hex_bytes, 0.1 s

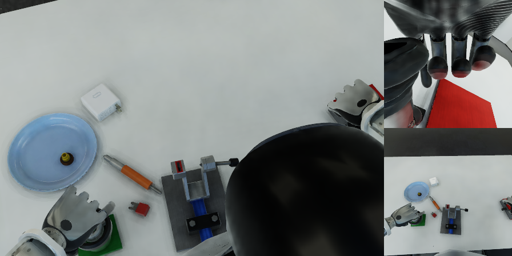R 303 657 398, 23 97 10, 43 -1 -90, 29, tips -6 -69 136, -7 -112 134, 5 -76 88, 19 -80 85, 30 -85 75. L -176 647 187, -17 98 12, 57 0 82, 80, tips -12 51 137, -13 149 129, 7 79 84, 22 81 85, 36 82 77. Camera 714, 0 86 50, 100 0 0

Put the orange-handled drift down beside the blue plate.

800800800800800800AE280080080080080080080080080080080080080080080081C80F76C8037F87FE032800800800800800800800800800800800800800800800
